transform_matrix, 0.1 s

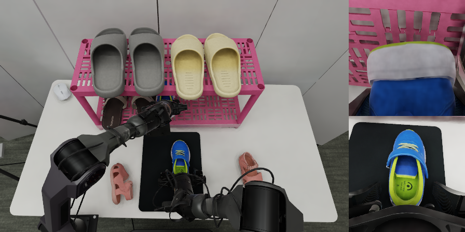R 194 -38 36, 60 2 -80, 5 -100 2, 96. L 430 17 128, 60 -9 -79, -1 99 -12, 57. Camera 2 -3 866, 46 -1 -89, 0 -100 1
right matrix: 0.802 0.054 0.595 0.194 0.052 -0.998 0.019 -0.038 0.595 0.016 -0.803 0.036; gripper: 0.096
left matrix: -0.799 -0.008 0.602 0.430 -0.076 0.993 -0.087 0.017 -0.597 -0.115 -0.794 0.128; gripper: 0.057

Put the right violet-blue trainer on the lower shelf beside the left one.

right matrix: 0.802 0.042 0.596 0.198 0.041 -0.999 0.015 -0.040 0.596 0.013 -0.803 0.032; gripper: 0.097
left gripper: 0.017
